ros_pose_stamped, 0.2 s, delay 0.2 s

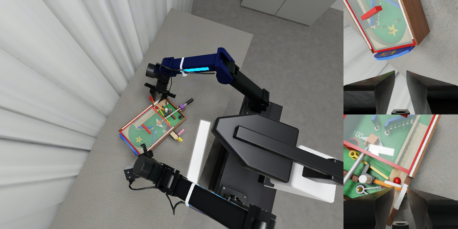R 504 -81 98, 8 50 -86, 99 1 10, 21. L 423 222 218, 57 -9 -82, -54 71 -46, 17. Camera 303 190 962, 11 -26 -96, -92 -39 0
right_pose: {position: {x: 0.5041, y: -0.0811, z: 0.0981}, orientation: {x: -0.670, y: -0.695, z: -0.216, w: 0.147}}
right_gripper: {position: 0.0213}
left_pose: {position: {x: 0.4234, y: 0.2218, z: 0.2185}, orientation: {x: -0.350, y: 0.886, z: -0.156, w: 0.259}}
left_gripper: {position: 0.0168}

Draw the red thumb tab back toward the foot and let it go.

right_pose: {position: {x: 0.5435, y: -0.0742, z: 0.1158}, orientation: {x: -0.649, y: -0.733, z: -0.186, w: -0.088}}
right_gripper: {position: 0.0000}
left_pose: {position: {x: 0.4657, y: 0.1181, z: 0.1754}, orientation: {x: -0.248, y: 0.954, z: -0.063, w: 0.154}}
left_gripper: {position: 0.0000}
